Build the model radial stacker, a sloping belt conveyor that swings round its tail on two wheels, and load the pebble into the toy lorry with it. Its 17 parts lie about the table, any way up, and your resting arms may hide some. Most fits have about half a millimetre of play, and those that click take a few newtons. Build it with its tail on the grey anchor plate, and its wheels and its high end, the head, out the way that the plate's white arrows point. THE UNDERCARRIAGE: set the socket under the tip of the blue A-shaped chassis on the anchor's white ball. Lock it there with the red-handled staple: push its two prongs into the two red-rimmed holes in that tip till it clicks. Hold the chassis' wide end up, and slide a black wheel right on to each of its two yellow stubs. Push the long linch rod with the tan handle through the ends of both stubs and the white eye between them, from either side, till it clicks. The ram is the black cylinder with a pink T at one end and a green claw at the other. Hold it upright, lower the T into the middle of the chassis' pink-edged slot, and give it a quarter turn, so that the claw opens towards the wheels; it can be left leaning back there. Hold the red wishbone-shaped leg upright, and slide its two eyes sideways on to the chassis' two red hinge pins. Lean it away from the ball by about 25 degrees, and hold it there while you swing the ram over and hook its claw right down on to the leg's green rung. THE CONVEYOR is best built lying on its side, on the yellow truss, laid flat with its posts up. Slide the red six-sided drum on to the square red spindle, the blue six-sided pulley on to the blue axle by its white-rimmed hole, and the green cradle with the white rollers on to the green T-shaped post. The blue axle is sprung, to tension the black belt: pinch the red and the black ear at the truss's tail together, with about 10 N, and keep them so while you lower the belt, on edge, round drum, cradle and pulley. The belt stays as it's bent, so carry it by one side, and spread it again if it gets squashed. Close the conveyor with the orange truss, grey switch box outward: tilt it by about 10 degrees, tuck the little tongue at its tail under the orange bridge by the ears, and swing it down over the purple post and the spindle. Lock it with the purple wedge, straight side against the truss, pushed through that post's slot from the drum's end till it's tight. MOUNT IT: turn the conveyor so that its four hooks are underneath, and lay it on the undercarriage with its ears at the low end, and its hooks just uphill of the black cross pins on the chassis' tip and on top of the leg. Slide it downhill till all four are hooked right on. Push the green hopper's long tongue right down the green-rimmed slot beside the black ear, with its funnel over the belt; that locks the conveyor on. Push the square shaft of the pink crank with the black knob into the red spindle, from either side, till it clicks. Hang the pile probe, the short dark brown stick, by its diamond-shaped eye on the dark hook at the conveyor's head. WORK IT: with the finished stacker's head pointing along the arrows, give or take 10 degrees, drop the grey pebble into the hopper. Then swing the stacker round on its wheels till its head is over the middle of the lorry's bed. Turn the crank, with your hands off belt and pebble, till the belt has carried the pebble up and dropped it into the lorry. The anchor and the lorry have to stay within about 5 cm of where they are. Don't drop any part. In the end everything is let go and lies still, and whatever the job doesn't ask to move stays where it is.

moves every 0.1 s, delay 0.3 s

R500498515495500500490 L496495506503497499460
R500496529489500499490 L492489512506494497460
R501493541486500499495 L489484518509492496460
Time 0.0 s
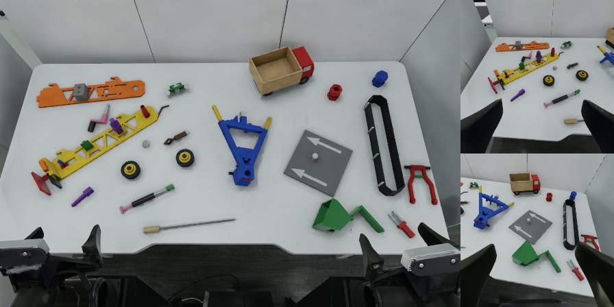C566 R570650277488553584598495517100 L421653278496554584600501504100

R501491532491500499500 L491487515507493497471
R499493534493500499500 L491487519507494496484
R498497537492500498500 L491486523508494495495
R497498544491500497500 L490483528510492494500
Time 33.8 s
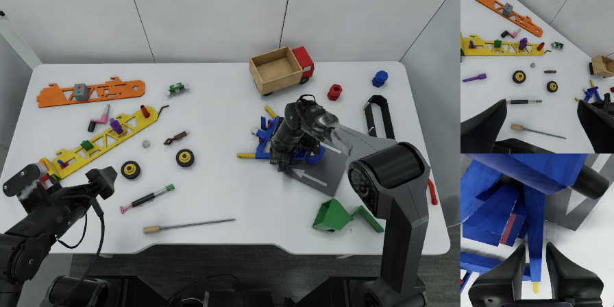C566 R526710339481598499494497400025 L432649299511571570583455532089

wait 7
R503487500
R505474500
R509460500502499501500
R512452501504498502500
R521447501508499504512
R530446500511500505512
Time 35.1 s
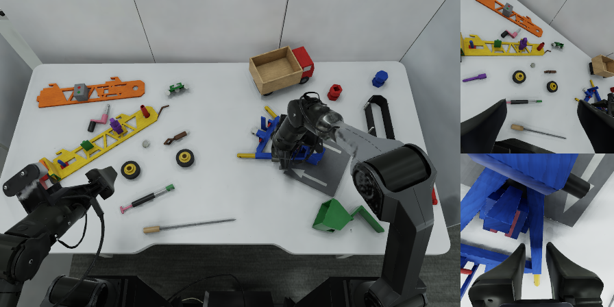C566 R527705339480598500493498400025 L432649299511571570583455532089

R537458497509501505506
R538471496506503504500
R537480495504503503500
R538487493502505503500
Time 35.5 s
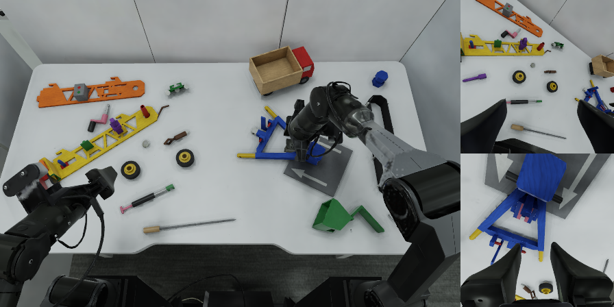C566 R535687341476597510493509401036 L432649299511571570583455532089

R539491492502505502500
R540494491501506502500
R540498490500507502500
R540500489500508502500
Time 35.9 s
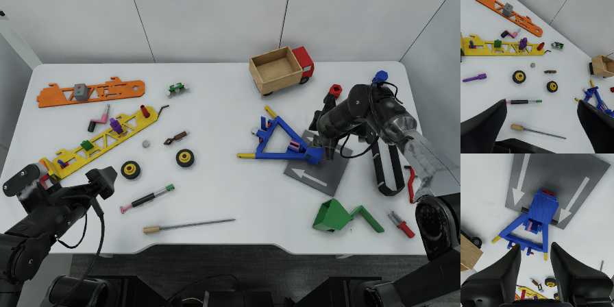C566 R549680339474595517487514402036 L432649299511571570583455532089

R540502488499508503500
R525501492500505502500
R525502490499505502500
R528504487499506502500
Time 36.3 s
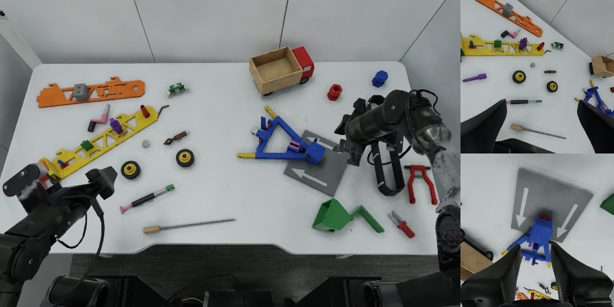C566 R563679336474594520478515404036 L432649299511571570583455532089

R535506484499508503500
R524505488499505502500
R523505487499506502500
R525507484499507503500
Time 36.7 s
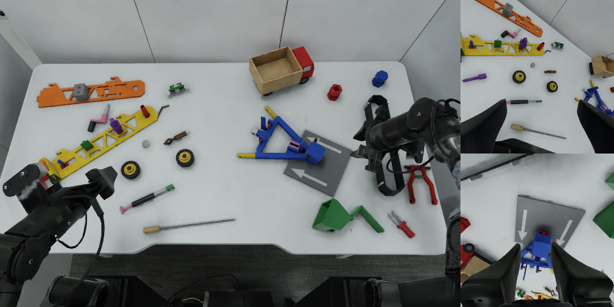C566 R574680332475594522470514406036 L432649299511571570583455532089

R532508480498509503500
R522506486499506502500
R521507485499507503500
R522509480499508504500
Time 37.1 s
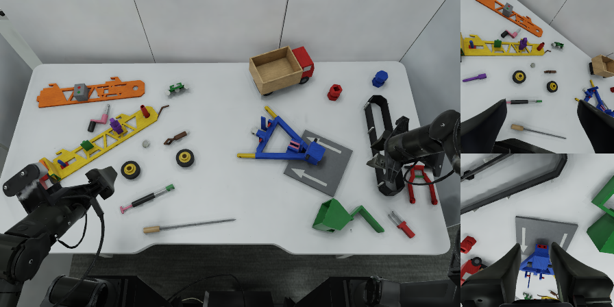C566 R583682327475594523462512408036 L432649299511571570583455532089

R528511475498510504500
R519507483499507503500
R518508482499508503500
R519509478499509504500
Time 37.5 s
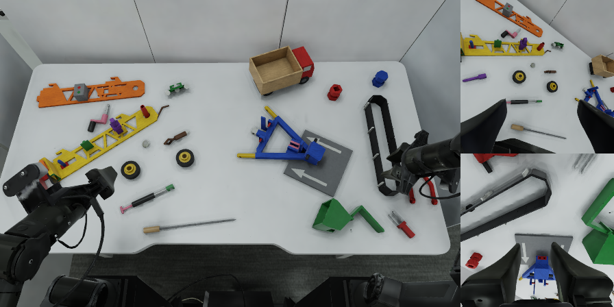C566 R592684320474594523453509412036 L432649299511571570583455532089

R523512471499511505500
R516508480500508504500
R514509479500508504500
R514510475500510505500
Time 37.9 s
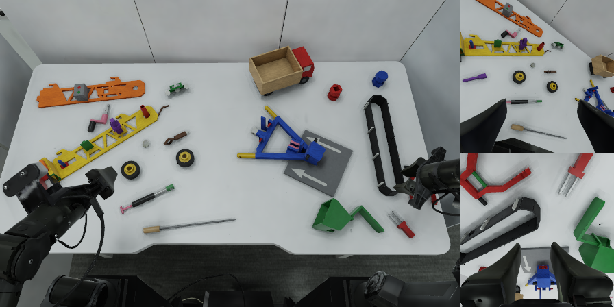C566 R600687313474594524443505418036 L432649299511571570583455532089

R517513468500513506500
R511509478501509504500
R508509478502509504500
R507509477502509505500
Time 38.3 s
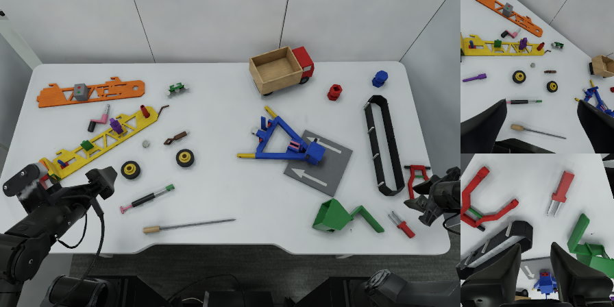C566 R605691304473593526434502425036 L432649299511571570583455532089

R508510475502510505500
R507509479502509505500
R503506488502506504500
R501506490503504503500
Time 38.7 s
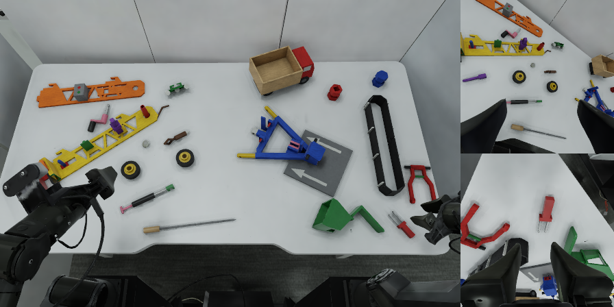C566 R609694295472591530426499433036 L432649299511571570583455532089

R499507491504503503500
R499507490504503503500
R500506492504503503500
R500506493503503503500
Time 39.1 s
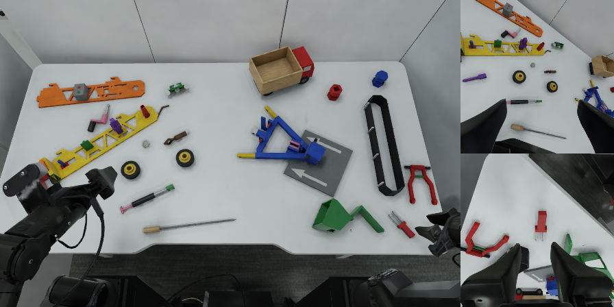C566 R611695290472590534421499438036 L432649299511571570583455532089

R500506494503503503500
R499506494503502503500
R499506494503502503500
R498505497502501502500
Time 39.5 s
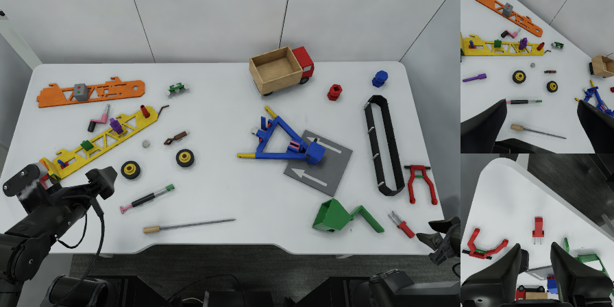C566 R611696286473588539419501441036 L432649299511571570583455532089

R498504499
R498503501
R498503501
R498503501
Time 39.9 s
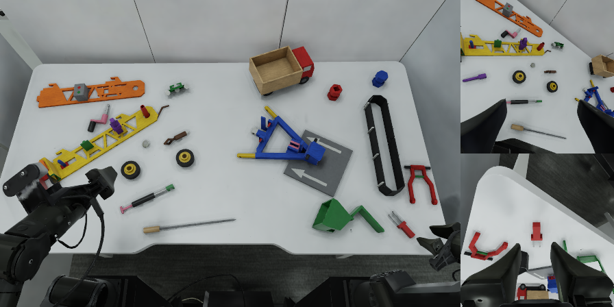C566 R612697284473587542418502443036 L432649299511571570583455532089

R498503501
R498502501
R499501501
hold
hold
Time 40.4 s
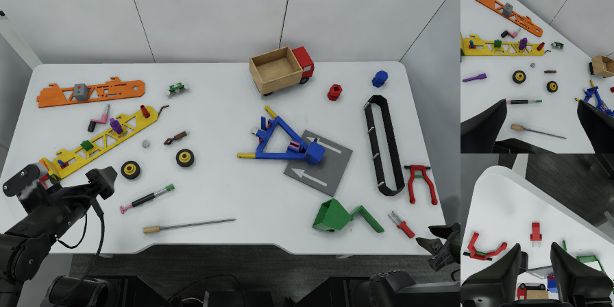C566 R611697284473587542418502443036 L432649299511571570583455532089

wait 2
R497508505
R494515509501500501500
R495514508
R495513508
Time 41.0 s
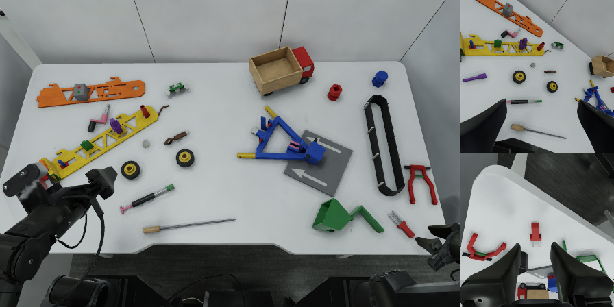C566 R611698284472586542418501443036 L432649299511571570583455532089

R496512507
R495512507
R496510505
R497508504
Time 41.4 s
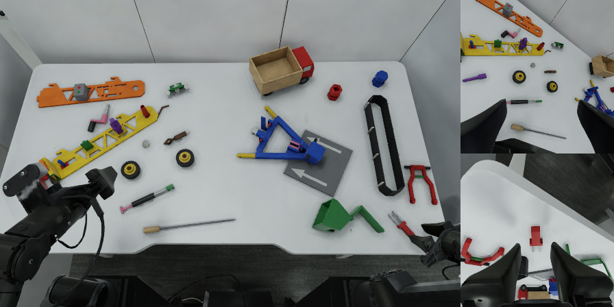C566 R610702286471586543417501444036 L432649299511571570583455532089

R497508504
R497508504
R497506504
R497505503
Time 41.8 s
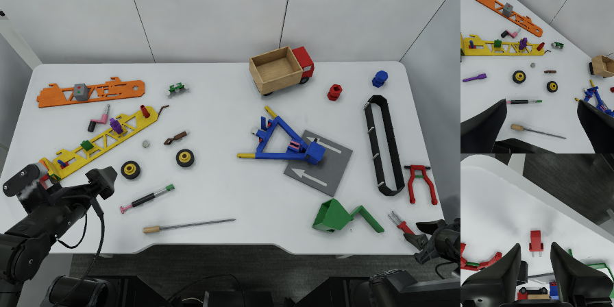C566 R609706288471586543417501444036 L432649299511571570583455532089

R497505503
R498503502500499500484
R498502501500499500484
R498501501500499500492
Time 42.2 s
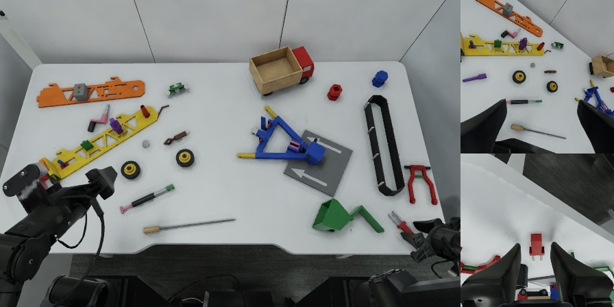C566 R608708289472586543417501444036 L432649299511571570583455532089

hold
hold
hold
R499500500500500500480
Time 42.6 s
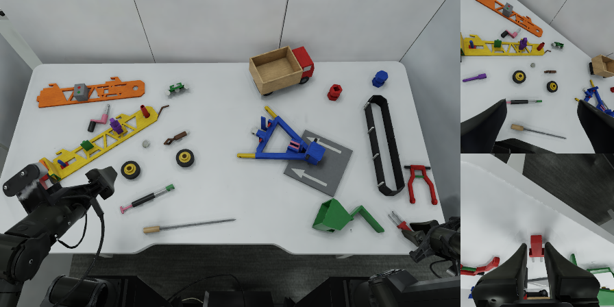C566 R608708289472586543417501444021 L432649299511571570583455532089

R499500500500500500480
R500500500500500499489
R500500500500500499489
R500500500500500500489
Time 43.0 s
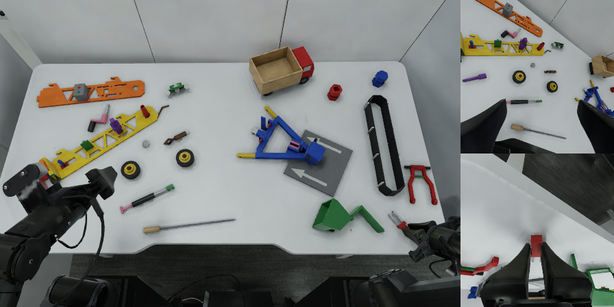C566 R608708289471586543417501444012 L432649299511571570583455532089

hold
hold
hold
hold
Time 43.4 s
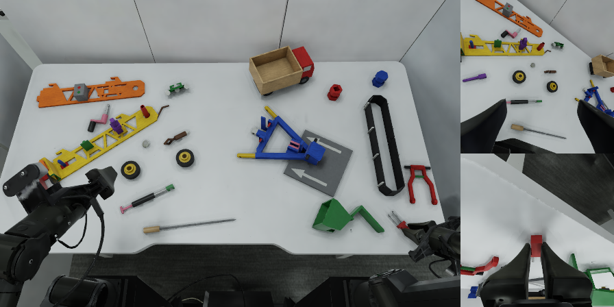C566 R607708290471585543417501444012 L432649299511571570583455532089

R500487499
R500473499
R492463502500501496490
R485458505500501492490
R478466514501496491490
R471476521501491493490
R471482525501488495490
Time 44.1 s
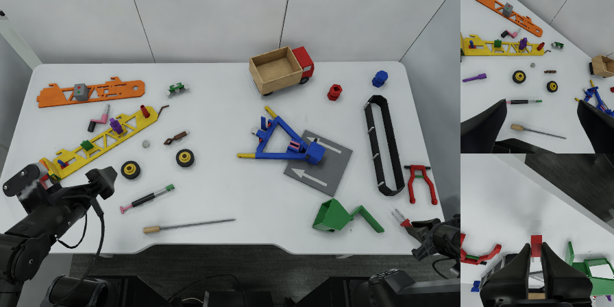C566 R607701290475586544417504445012 L432649299511571570583455532089

R471486527501486496490
R473487529502486496490
R476487531502485496490
R477488533502486496490
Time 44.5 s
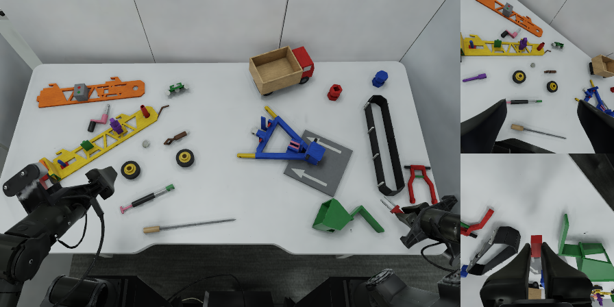C566 R597693297477588542423510436012 L432649299511571570583455532089

R475490533502486497490
R474493533501487499490
R473499534499488500490
R474503535497490500490
